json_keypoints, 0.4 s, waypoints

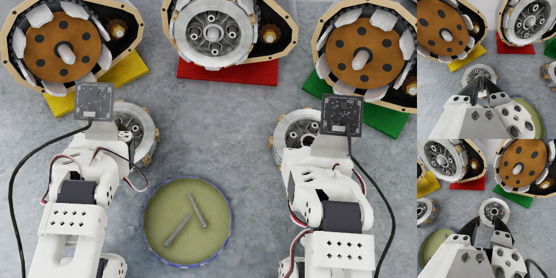R 182 -132 119, 74 -3 -68, -6 -100 -1, 24. L 206 105 105, 78 -3 -63, -4 -100 1, 5. Camera -23 -2 567, 42 -1 -91, 2 -100 1
{"right": {"points": [93.7, -127.8, 199.9, 183.3, -110.1, 119.1, 180.8, -153.7, 118.5]}, "left": {"points": [112.9, 109.3, 179.8, 205.9, 92.9, 104.7, 206.8, 117.4, 104.6]}}

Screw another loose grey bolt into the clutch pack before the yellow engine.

{"right": {"points": [93.7, -127.8, 200.0, 183.5, -109.8, 119.3, 180.9, -154.0, 118.8]}, "left": {"points": [130.2, 103.1, 146.5, 237.0, 86.7, 93.3, 238.2, 106.7, 93.3]}}
